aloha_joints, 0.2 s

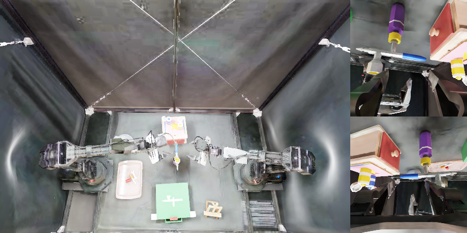R joints -14 -21 48 -17 7 15, 105 -87 185, 24 79 -57, -96 27 -4, 64. L joints 15 -11 30 -2 28 -1, 97 50 202, 15 -69 -71, 96 26 -5, 59. Camera -204 20 1248, 43 -2 -90, 0 -100 2
[0.253, -0.198, 0.521, -0.041, 0.484, -0.019, 0.92, -0.246, -0.362, 0.835, -0.301, 0.128, 0.263, 1.00]

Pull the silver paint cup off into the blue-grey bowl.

[0.203, -0.102, 0.293, -0.048, 0.757, 0.036, 0.91, -0.270, -0.361, 0.891, -0.384, -0.011, 0.153, 1.00]
